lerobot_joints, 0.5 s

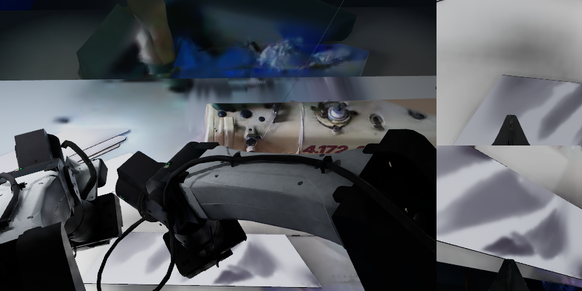R joints 52 95 61 -57 16 26, 207 30 72, 21 -18 -96, 42 -87 25, 0. L joints 21 75 39 -38 17 10, 251 202 65, 35 -18 -92, 11 -97 24, 0. Camera -100 31 675, 66 -1 -75, -2 -100 0
{"right_j1.pos": 52.2, "right_j2.pos": 94.7, "right_j3.pos": 61.1, "right_j4.pos": -56.9, "right_j5.pos": 16.2, "right_j6.pos": 25.9, "right_grip.pos": 0, "left_j1.pos": 20.8, "left_j2.pos": 74.8, "left_j3.pos": 39.2, "left_j4.pos": -38.5, "left_j5.pos": 17.4, "left_j6.pos": 9.6, "left_grip.pos": 0}

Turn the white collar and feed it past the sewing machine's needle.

{"right_j1.pos": 52.0, "right_j2.pos": 98.1, "right_j3.pos": 58.1, "right_j4.pos": -49.6, "right_j5.pos": 17.4, "right_j6.pos": 24.2, "right_grip.pos": 0, "left_j1.pos": 20.8, "left_j2.pos": 77.3, "left_j3.pos": 36.1, "left_j4.pos": -31.4, "left_j5.pos": 19.0, "left_j6.pos": 8.9, "left_grip.pos": 0}
